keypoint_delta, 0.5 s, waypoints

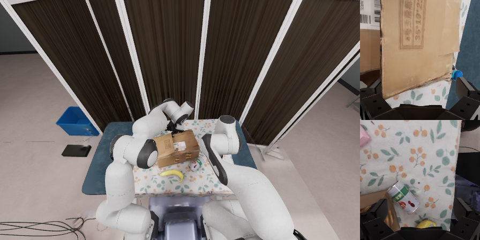R 213 828 432, 0 100 -1, 4 -1 -100, 85. L -127 922 654, -56 81 -16, -79 -58 -19, 85. Camera 1141, -1 76 66, 100 2 0

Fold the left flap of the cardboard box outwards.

L420413476498499502498499504
